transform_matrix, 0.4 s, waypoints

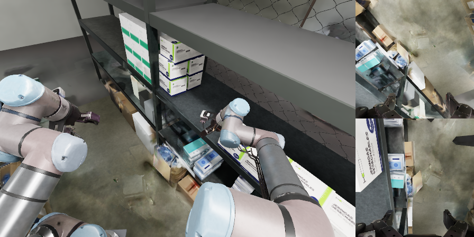R 490 -215 216, 33 24 -91, -57 82 0, 88. L 371 333 424, 49 -1 -87, -1 100 -2, 87. Camera -96 -9 931, 70 -5 -72, -3 -100 3
right matrix: -0.748 -0.574 0.334 0.490 -0.522 0.819 0.238 -0.215 -0.410 0.003 -0.912 0.216; gripper: 0.088
left matrix: -0.874 -0.011 0.485 0.371 -0.018 1.000 -0.011 0.333 -0.485 -0.018 -0.874 0.424; gripper: 0.087

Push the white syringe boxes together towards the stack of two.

done
